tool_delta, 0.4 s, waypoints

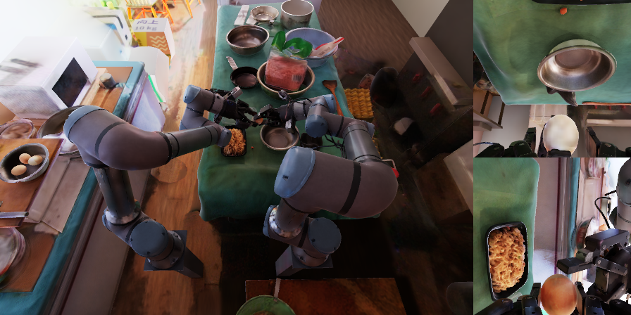R 81 792 692, -85 49 20, -50 -86 -1, 42. L 67 789 694, 86 50 1, -1 0 100, 59. Camera 1405, -2 85 53, 100 2 0

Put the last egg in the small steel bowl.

R500500500500500500483 L500500506500500500465
